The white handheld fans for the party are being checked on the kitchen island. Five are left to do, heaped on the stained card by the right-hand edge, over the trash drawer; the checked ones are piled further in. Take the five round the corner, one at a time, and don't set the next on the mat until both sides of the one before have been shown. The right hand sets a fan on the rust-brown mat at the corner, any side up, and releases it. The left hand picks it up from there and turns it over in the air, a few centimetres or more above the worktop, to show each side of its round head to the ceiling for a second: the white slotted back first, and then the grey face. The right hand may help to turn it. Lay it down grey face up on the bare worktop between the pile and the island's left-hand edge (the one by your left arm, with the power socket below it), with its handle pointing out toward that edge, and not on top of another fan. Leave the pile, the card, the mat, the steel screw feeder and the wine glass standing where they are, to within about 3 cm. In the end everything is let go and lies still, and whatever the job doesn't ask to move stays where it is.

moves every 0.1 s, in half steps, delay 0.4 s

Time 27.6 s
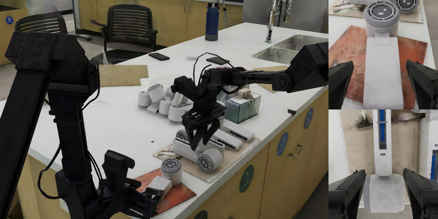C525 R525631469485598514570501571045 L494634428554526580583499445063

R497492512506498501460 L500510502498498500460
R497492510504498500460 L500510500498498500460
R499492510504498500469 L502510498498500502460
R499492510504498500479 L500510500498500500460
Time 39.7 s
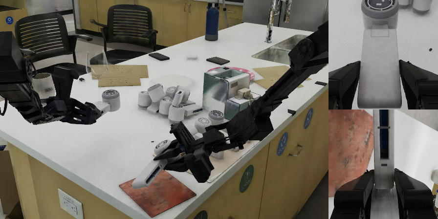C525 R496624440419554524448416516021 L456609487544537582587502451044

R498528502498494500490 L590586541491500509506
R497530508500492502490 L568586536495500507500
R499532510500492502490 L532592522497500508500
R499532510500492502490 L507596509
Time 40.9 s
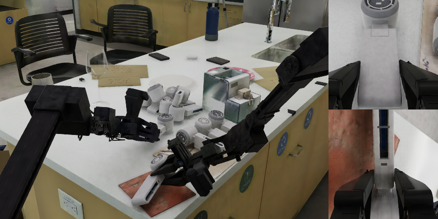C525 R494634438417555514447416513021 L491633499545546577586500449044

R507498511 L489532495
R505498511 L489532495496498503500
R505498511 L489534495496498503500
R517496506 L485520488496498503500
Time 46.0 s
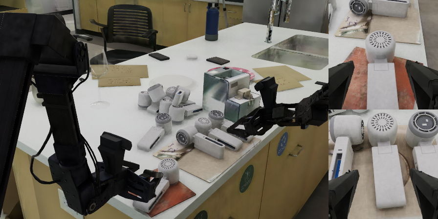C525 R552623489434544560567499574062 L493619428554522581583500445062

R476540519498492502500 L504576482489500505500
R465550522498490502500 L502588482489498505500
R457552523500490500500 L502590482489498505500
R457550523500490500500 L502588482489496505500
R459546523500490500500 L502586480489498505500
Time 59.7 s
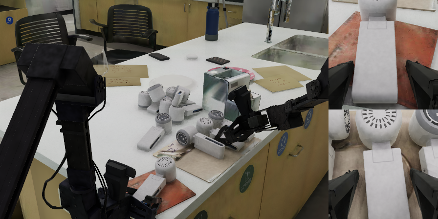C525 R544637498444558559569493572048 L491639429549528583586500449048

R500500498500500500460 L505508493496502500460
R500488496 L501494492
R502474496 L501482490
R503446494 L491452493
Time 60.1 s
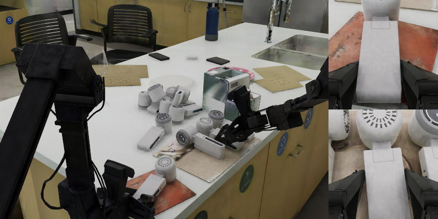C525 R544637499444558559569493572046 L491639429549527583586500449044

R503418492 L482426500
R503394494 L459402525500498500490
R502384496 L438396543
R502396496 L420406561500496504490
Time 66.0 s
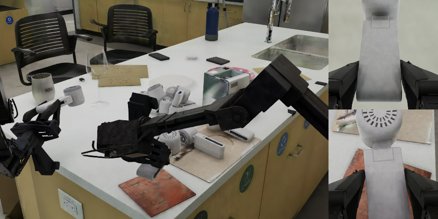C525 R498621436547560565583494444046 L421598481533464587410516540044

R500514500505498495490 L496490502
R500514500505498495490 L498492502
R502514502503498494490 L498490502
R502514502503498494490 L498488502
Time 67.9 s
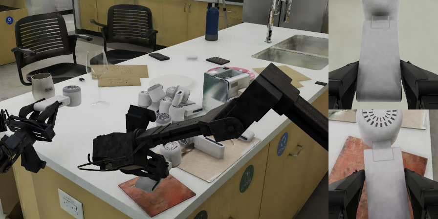C525 R498625435549560563582494443046 L421601484540470587409501542044

R502512502503496492490 L549538582454502533500
R502512502503496492490 L533540558473500523500
R502512502503496492490 L516550534486498514500
R502512502503496492490 L504536515493498507500
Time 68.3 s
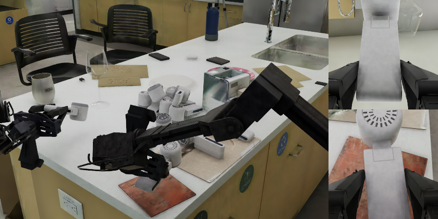C525 R498625435549560563582494443046 L426609496542511590409501542044

R502512502503496492490 L498518504
R502512502503496492490 L493518491494498503500
R502512500503498494490 L488524482491500505500
R498508500 L485536472485500508500
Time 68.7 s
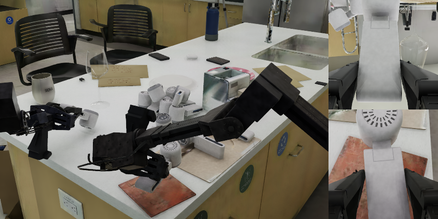C525 R498625435549560563582494443046 L430616503541526588410498543044

R496506500 L488544466481500510500
R496516498 L486552464478498512500
R496528498 L486558464478498512500
R496542498502498498490 L488562466476498511500
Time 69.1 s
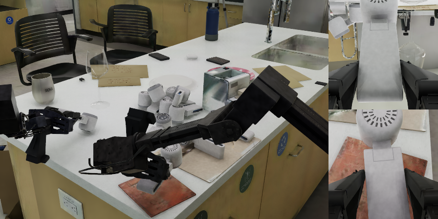C525 R499626435550558564582492443046 L429619501541530587410498543044

R494548499504498498490 L489558473478498512500
R494550497 L494544479481500510500
R494548497504496498490 L494536483483500510500
R494538497 L495530487487500509500
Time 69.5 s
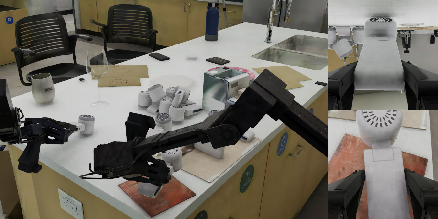C525 R499629435551558564582491444046 L426628496539541583410498543044

R494528497 L495522491491500507500
R492524497 L497516496494500503500
R495524495 L500512496
R497522496500500502518 L500510498498498502514
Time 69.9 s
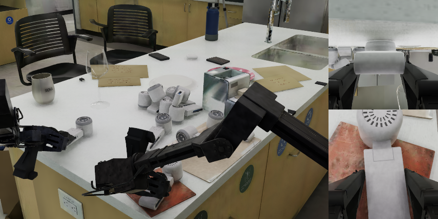C525 R499637435551556566582490444046 L425634492536551578410498543044

R497524496498500502518 L500510498498498502514
R497522496498498502515 L498510498498498502509
R496510498 L500510498
R496510498 L500510498
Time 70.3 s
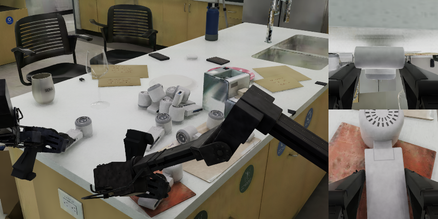C525 R499637435551554567583490444047 L425636492536553577410497544049

R498510496 L500510498
R498510496 L500510498
R495494493 L499496494
R493480489 L495482487
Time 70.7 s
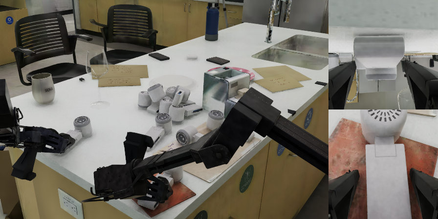C525 R499639435551554567583490445061 L424636492536553577410497543057

R488448482 L494448481
R483416478 L484410482
R484392480494498501500 L493400477501498494505
R490390485486496500500 L505404472498494486505
R511410507464486496500 L544428471490490467500
R531432526446476494500 L576450469484486450500
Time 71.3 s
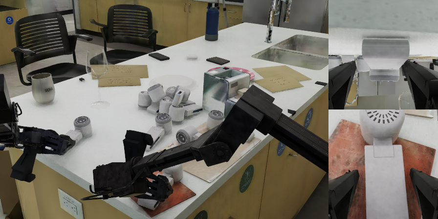C525 R498633434551555566583490445062 L425632488536555575410499544057

R558464555432462498484 L613470461474482430500
R574486575425454503484 L644476459468480418500
R582488590432440514491 L659476447459476406500
R579480594441432525500 L660474439452472400500
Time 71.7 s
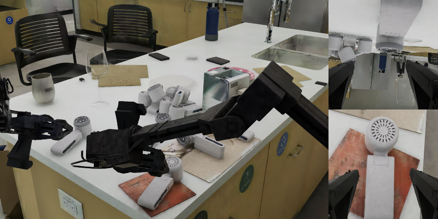C525 R497619432547565560588475459062 L428621483541552575409518537062

R576458602462426534500 L654474424442466394500
R576442606479426540500 L647474415437464390500
R578428606501434538500 L630474405432460391500
R582420604518442534500 L619478399428460391500
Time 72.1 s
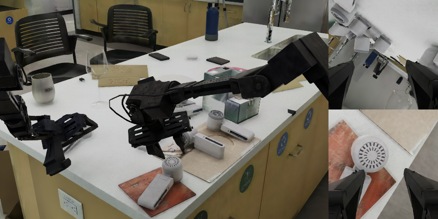C525 R510617446526589538594468510047 L454619474556543570430571512062

R573440595525456527500 L595482395428458395500
R562464584527468523500 L579486393427456399500
R537508561520484517500 L555492392431456407500
R517538542515494512500 L543496392436456416500
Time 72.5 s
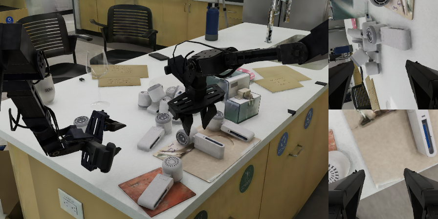C525 R524610463496594535584484551047 L475616460564532570484594471062

R497554524507500509500 L522500398442458427500
R493566511499502506500 L512504401446460433500
R497544506 L506520420454464444500
R500524504 L504536436461468453500
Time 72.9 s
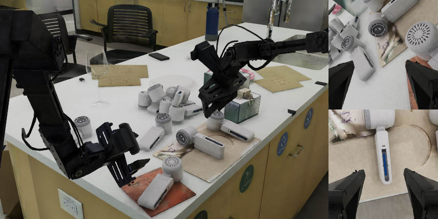C525 R534606477479587545574484566047 L488614442562524575549563440062

R500510504 L508552463472476466500
R500506504 L515572478477484477500
R500506504 L515570492483492488500
R500506504 L516558502491498495500
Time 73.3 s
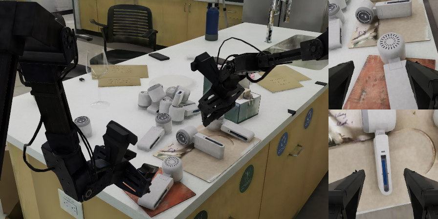C525 R534614479477586546573484566047 L491614428552525582581518443062

R500506504 L512538501
R500506504 L509526495
R500504502 L507520489
R502504502 L507516489
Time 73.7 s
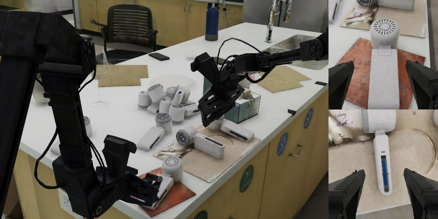C525 R533614479477586546573484566047 L492623427547527584587500451062

L505516489
L505518489
L508518487
L508518487
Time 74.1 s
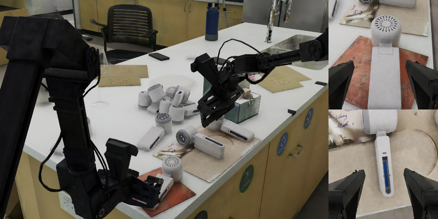C525 R533614479476586546574485566047 L493624427547527584588500452062

L507516489
L505516489
L506518487
L506518487
L506518487
L506518487
L509520489494502501500
R498502502 L513518493
R498516504 L516524498
R495528509 L518530502498502500500
R492538517 L515534506
R489546521 L513536508
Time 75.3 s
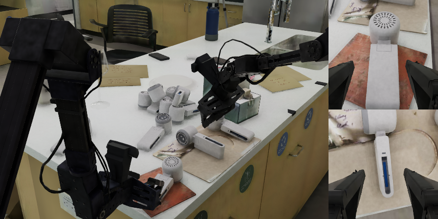C525 R533615479476586546574486565047 L494626427547528584587500451062

R489552523 L511538507
R487552523 L509538507
R487548523 L509536505
R487544521504500500500 L507534505
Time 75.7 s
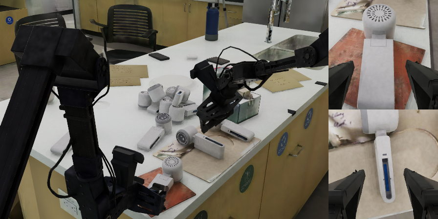C525 R533621481476586545574486566047 L496630428547528583587499451062

R490530517 L505526505
R492520515 L506520503
R495508511 L502514500
R493498507 L502508498
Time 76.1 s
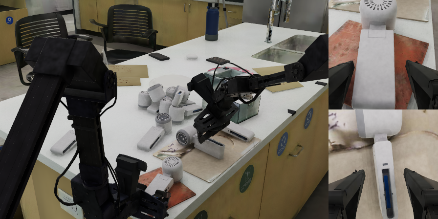C525 R531632484477586545574486565047 L497637430547528583587499451062

R493494505502498500460 L502506496500502500460
R494494503502498500460 L500506496498502500460
R498494502502500502468 L503506494498502500460
R496494503502500502476 L503506494498502502460
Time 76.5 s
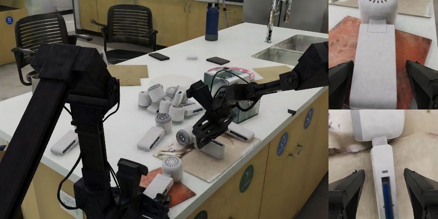C525 R531636486477586546574485565047 L498639430547528584587499451062

R496494502502500500476 L503506494498502502460
R496494502502500500476 L503504494498502500460
R496480500 L501492492
R498468498 L499480490
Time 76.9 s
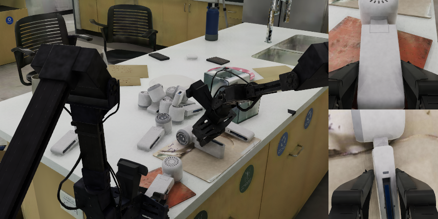C525 R531636486476585546574485566024 L498639431547527584587499451044

R498440496 L487450494
R501412494 L478422499
R498386496502500502479 L449400522500498500490
R498376496504502502479 L425398535498496502490
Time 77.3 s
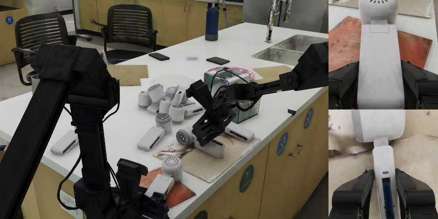C525 R531635486476585546574485566023 L497638430548528583587498451044

R498390498504502502479 L401412555498496504490
R498410496 L389428565495496505490
R498434500 L388448575495496507490
R496450502506502503490 L393456586497496508490
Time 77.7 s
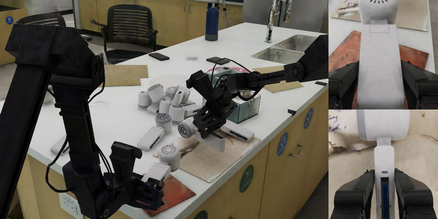C525 R531624484477586545573486566021 L492625432548530582587497450044

R495458505506502503490 L404462581499498506490
R496462503506500503490 L410462576501498506490
R498464504 L431468558501498506490
R496464503506500503490 L448474544501498506490
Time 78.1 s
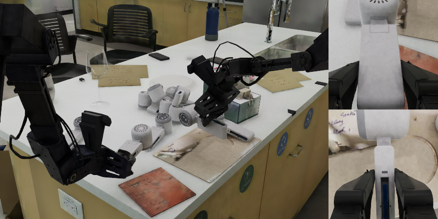C525 R532617483477587544573486566021 L475618442546535582588496453044

R496466503 L473482527
R496466503 L486488514
R496464503 L491492509
R496464503 L493492507
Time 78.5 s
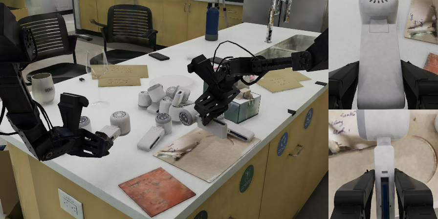C525 R532617483477587544574486566021 L460613454543538582589498454044

R495464505506500503490 L491492507
R495464505506500503490 L491492507
R496466503 L491492507
R496466503 L491492507
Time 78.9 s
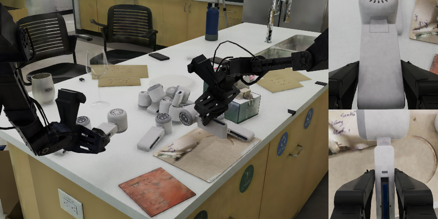C525 R532617483477587544574486566021 L459613455543538582589499454044

R496464503 L491492507
R496464503 L493492507
R495464505506500503490 L495494505
R495464505506500503490 L498496504
R496466503 L498496502
R496466503 L498496502
R496464503 L498496502
R496464503 L498496502
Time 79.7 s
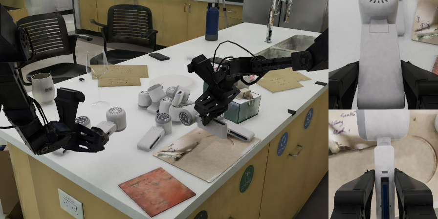C525 R532617483477587544574486566021 L459612456543538582589499454044

R495464505506500503490 L498496502
R495464505506500503490 L498496502
R496466503
R476466495505506511490 L498496504505500507490
R455468487506512519490 L493496507508500515490
R416470464504524535490 L487492510516500534490
R376470441504530549490 L482490512520500549490
R349468415501540563490 L480482516528500566490
R343468397498548570490 L482476516533502576490
R365470383493556576490 L478474517538500587490
R388470376491560575490 L471470521543498594490
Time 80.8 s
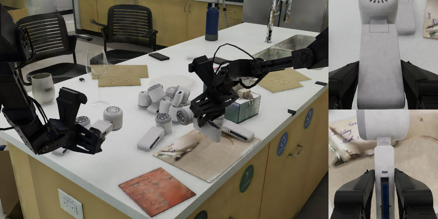C525 R523617479470582548584499554021 L454612458535538586587520456044

R426472378489560571490 L467470522546498602490
R454476382488560567490 L465478520548498606490
R482488397489554559490 L466484518549500611490
R499502409492546549490 L467478522553502613490
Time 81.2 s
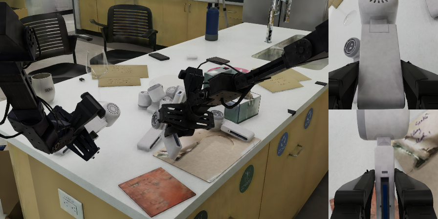C525 R499617459455569557589541520021 L449607462516530594558574466044

R508522434496530534490 L467476522553504613490
R508532453499520522490 L463478520553504613490
R503530472501508510490 L466482518552506607490
R502532480 L472484515550508603490
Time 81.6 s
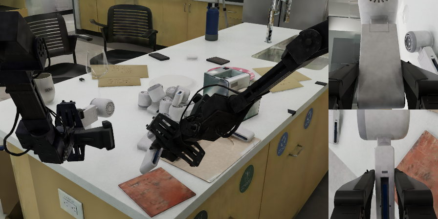C525 R495617441455557568568572485021 L443602467505505600490599495044

R498520486 L480488512545510594490
R497512488 L483490510542510588490
R497510488 L489494509535510575490
R497510488 L491496507529510564490
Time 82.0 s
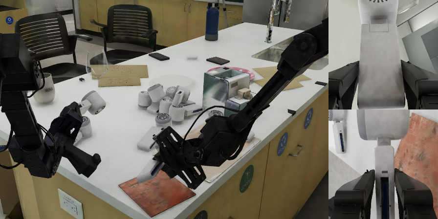C525 R496621437456553573558579478021 L437598471514479597429565525044

R497510488 L498498504521508545490
R497510488 L500500500515506530490
R497510488 L504502498508504515490
R497510488 L506502499503502506490
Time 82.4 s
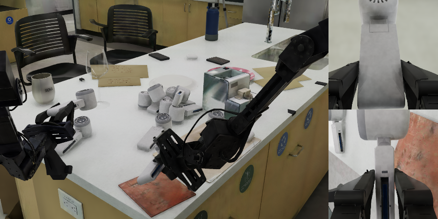C525 R496621437456552573558579478021 L433596473532469589409517539044

R497510488 L506502499
R497508488 L504504498
R497504492 L504504498
R498504496 L504502498
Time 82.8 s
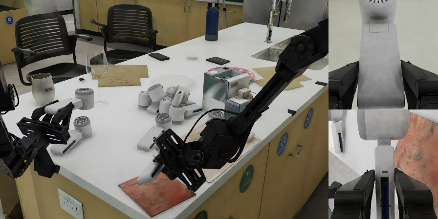C525 R496621437456553573558579478021 L433596473538468587409503541044

R498502496 L504502498
L504502498
L504502498
hold
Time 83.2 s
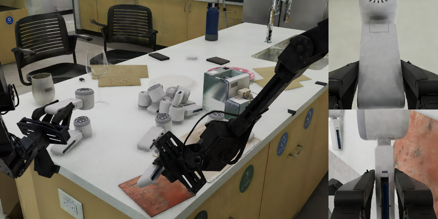C525 R496622435456553572559578479021 L433596473538468587409503541044

hold
hold
hold
hold
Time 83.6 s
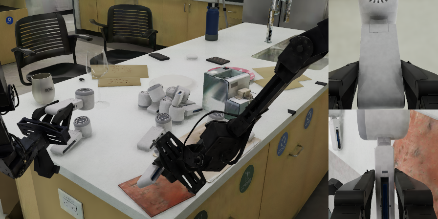C525 R496622435456553572559578479021 L433596473539467586409502541044

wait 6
L507508513489500505490
L513514526481500510490
L527524547461500520490
L541520565450502528490
L547522580448502532490
L548532586448502534490
L537538575460500528506
L527540562473498521500
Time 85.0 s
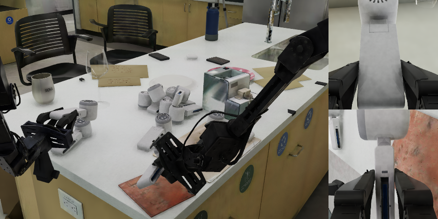C525 R496622435456553572559578479021 L436605479540492591409503541044

L514536538487498510500
L501528522495498505500
L493514507498498504500
L486514496494498503500
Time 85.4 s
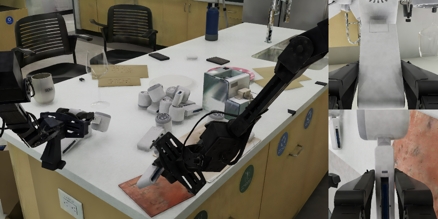C525 R496622435456553572559578479021 L445614492541523588409499542044

R502504500 L484524484489498507500
R500504500 L477536473485498510500
R500512500 L472550464478498512500
R500524500 L468560462474498513500
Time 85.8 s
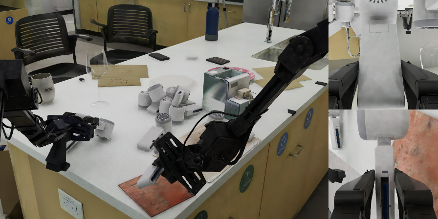C525 R496622435456553572559578479021 L445618493540527588409499542044

R502538500500498500490 L470566464474496515500
R500542500 L476564467474496515500
R502542504500498502490 L481552476478498512500
R501538508 L480542482481498510500
